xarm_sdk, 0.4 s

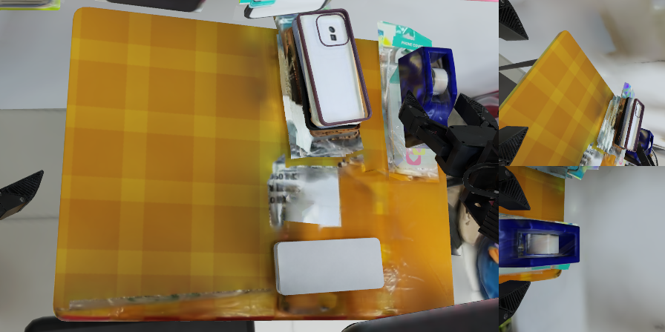R 430 -341 69, 76 -2 -65, -3 -100 -1, 84. L 344 247 139, 45 -65 -62, -82 -57 0, 98. Camera 154 194 903, 19 -27 -94, -6 -96 27
right.set_servo_cartesian([429.6, -340.7, 69.4, -179.3, -49.6, -2.4])
right.set_gripper_position(689)
left.set_servo_cartesian([343.7, 246.7, 139.4, 179.7, -51.8, -54.9])
left.set_gripper_position(812)

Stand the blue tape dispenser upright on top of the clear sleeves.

right.set_servo_cartesian([395.9, -339.1, 131.1, -179.8, -49.8, -1.9])
right.set_gripper_position(824)
left.set_servo_cartesian([343.6, 246.6, 139.4, 179.6, -51.8, -54.9])
left.set_gripper_position(811)
